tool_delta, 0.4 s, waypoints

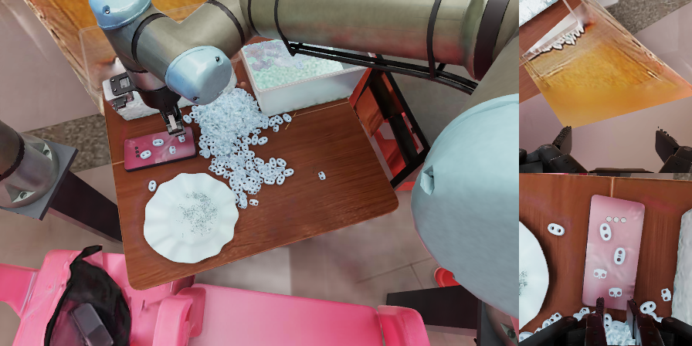R -170 626 359, 1 100 -1, -34 1 94, 26. L -446 238 635, 11 89 45, -97 -1 25, 88. Camera 700, 0 93 37, 100 -1 0

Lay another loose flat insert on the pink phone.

R479501417500500499561
